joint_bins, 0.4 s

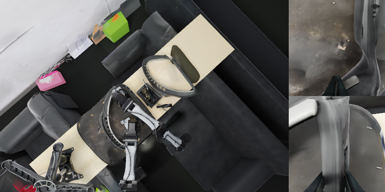R joints 15 143 145 -68 2 15, 552 -85 127, 40 8 -91, 1 -100 -8, 22. L joints -39 109 95 -62 0 -37, 325 -32 130, 19 -16 -97, -4 -99 15, 0. Camera 373 -160 1466, 6 -5 -100, -60 -80 0

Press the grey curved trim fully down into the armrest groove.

128 126 124 131 127 127 94 128 118 128 127 128 128 0
